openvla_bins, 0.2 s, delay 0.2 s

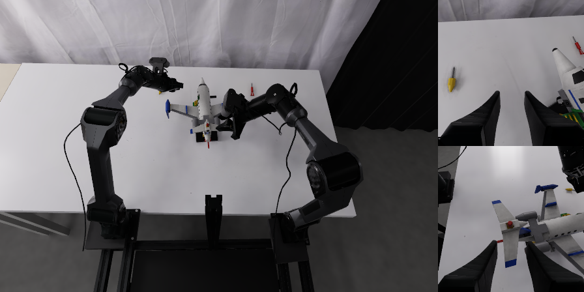R 9 -78 825, -72 24 65, 15 -86 49, 38. L -190 -251 1050, 38 -7 92, 91 17 -37, 31. Camera 918, 2 -49 -87

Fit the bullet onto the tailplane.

128 128 128 128 128 128 101 115 122 145 127 117 134 78
